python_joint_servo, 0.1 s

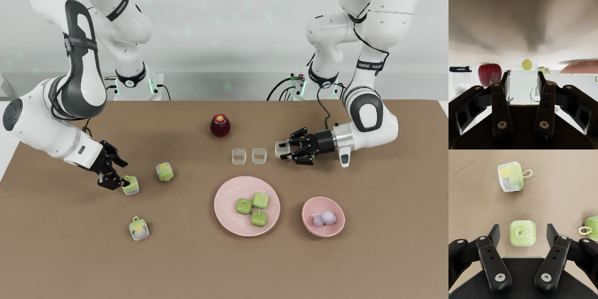R joints -18 12 15 -117 28 118 -120, 551 -326 90, -11 47 -88, 97 23 0, 68. L joints 6 11 -13 -140 -78 113 -32, 434 168 42, -4 -92 -39, 100 -4 -1, 44. Camera 1042 -65 880, -59 3 -81, 3 100 2
right.servo_j([-0.310, 0.213, 0.270, -2.037, 0.482, 2.067, -2.099])
right.gripper.move(0.068)
left.servo_j([0.103, 0.198, -0.227, -2.449, -1.357, 1.971, -0.559])
left.gripper.move(0.044)

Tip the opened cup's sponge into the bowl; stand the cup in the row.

right.servo_j([-0.310, 0.212, 0.270, -2.037, 0.480, 2.066, -2.099])
left.servo_j([0.100, 0.162, -0.231, -2.471, -1.400, 1.977, -0.563])
left.gripper.move(0.020)
